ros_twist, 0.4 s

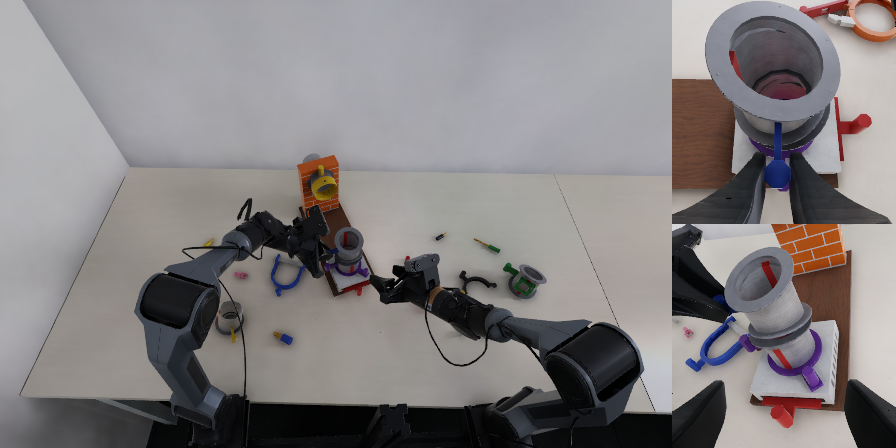R 290 -63 134, 62 65 -43, 52 -76 -39, 70. L 352 79 124, 22 -59 -78, -93 -37 2, 13. Camera -117 41 929, 57 2 -82, 3 -100 0

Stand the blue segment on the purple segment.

right_twist: {linear: {x: 0.000, y: 0.000, z: 0.000}, angular: {x: 0.00, y: 0.00, z: 0.00}}
right_gripper: {position: 0.071}
left_twist: {linear: {x: -0.003, y: 0.000, z: -0.005}, angular: {x: -0.01, y: -0.04, z: 0.01}}
left_gripper: {position: 0.000}
